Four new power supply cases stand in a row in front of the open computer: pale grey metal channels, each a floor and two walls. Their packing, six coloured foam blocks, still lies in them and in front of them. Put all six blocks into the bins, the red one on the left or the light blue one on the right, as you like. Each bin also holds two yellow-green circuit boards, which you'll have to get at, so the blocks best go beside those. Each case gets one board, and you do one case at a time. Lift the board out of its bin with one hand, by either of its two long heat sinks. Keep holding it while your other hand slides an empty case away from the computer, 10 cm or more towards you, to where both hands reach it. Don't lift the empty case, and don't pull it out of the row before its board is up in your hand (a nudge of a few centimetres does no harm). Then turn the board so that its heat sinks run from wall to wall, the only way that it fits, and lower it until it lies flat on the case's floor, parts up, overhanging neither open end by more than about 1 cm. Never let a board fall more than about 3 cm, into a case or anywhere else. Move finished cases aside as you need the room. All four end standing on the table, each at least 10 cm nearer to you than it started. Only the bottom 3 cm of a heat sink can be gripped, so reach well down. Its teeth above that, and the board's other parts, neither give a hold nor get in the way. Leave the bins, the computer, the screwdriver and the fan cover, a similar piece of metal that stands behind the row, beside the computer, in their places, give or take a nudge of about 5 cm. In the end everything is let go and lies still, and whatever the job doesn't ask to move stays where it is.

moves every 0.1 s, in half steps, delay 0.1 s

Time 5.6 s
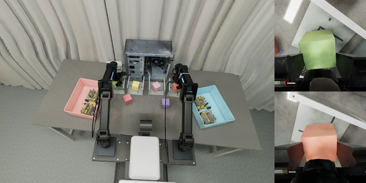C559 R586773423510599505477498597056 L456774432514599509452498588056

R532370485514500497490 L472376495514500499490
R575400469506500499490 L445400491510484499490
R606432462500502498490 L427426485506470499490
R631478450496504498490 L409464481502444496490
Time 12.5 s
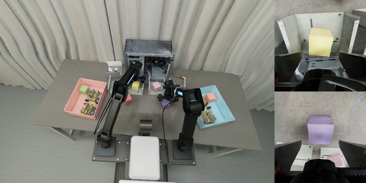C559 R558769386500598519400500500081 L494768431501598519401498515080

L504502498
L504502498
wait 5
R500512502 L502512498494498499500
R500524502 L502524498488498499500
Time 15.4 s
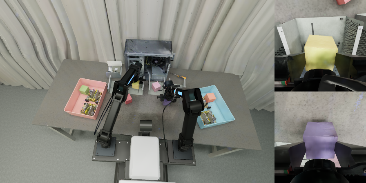C559 R559764387500598521400500500053 L495765429504598520401501514054

R578394485496512500490 L430386491517488494490
R608424482496524502490 L403412485508480497490
R634466480496542502490 L374456474500464498490
R640486485498554502490 L362484467496454498490
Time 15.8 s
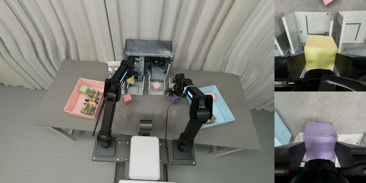C559 R575749385503598520401500513053 L481748426505596527400504506054

R644498487500564502490 L359498467496444498490
R648500490500572500490 L356500468498440498490
R648502490500576500490 L358498469498434498490
R648502490500578500490 L357498466496430500490
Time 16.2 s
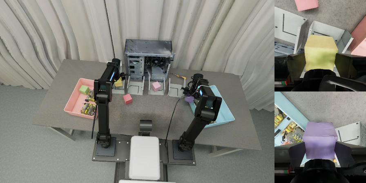C559 R603749383510598517415500552053 L454749419498597523404505471054

R648504488502578500490 L357498464494426499490
R648504486500578500490 L355500460494426499490
R648506486500570500490 L355500458494426499490
R646506486500564500490 L355500458492428499490
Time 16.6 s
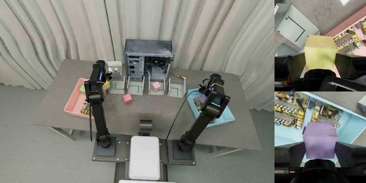C559 R632750381517598511449500586053 L427749413491598516427504431053

R634524484500550500490 L357502458492432499490
R624544486498538502490 L358504454492436499490
R579576491498520502490 L360506453492442499490
R541600494498508502490 L360508455492448499490
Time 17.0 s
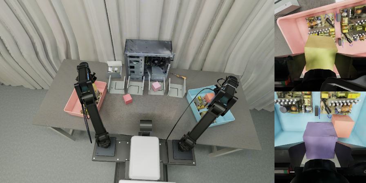C559 R658756379520598505477499597053 L400750406488599507463502407053

R514600501 L371528458492462499490
R505594509 L387548459494472501490
R503566508 L430578471496486502490
R503544506 L461596486
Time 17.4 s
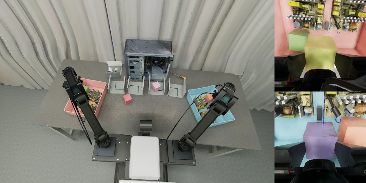C559 R660776378519598504479500598053 L375760397488599500488499401053

R502518504 L484594499
R500506502 L494586503
L494558503
L494538503
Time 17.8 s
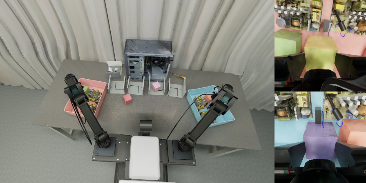C559 R661778378519598504479500598053 L375775397488599500488499401053

L494514499
L496504498
L496498498
L496498498
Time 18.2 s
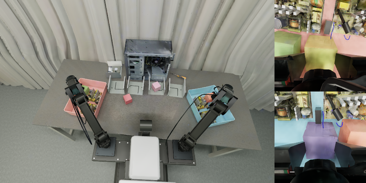C559 R661778378519598504479500598053 L375779398488599501487499401053

L496498498
L496498496
L496498496
L496498498
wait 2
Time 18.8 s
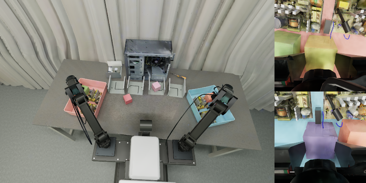C559 R661778379519598504479500598053 L374779398487599501487499401053

hold
R500502500500500500520 L500498500500500500519
R500500500500500500520 L500498500500500500519
R500500500500500500516 L500498500500500500516
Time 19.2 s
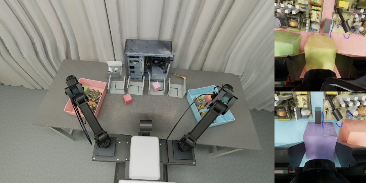C559 R661778379519598504479500598063 L374779397487599501487499401062

hold
R500486500 L500484500
R500472500 L500470500
R496432504 L506434501
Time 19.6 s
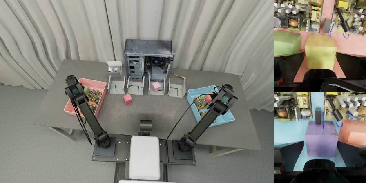C559 R660778378518598503479501598071 L374777398487599501487499401070

R493394505 L514410499
R464392519502492498510 L553420497500508500511
R433410526500488498510 L589446496498514500511
R394452538498470500506 L629480498498528498506
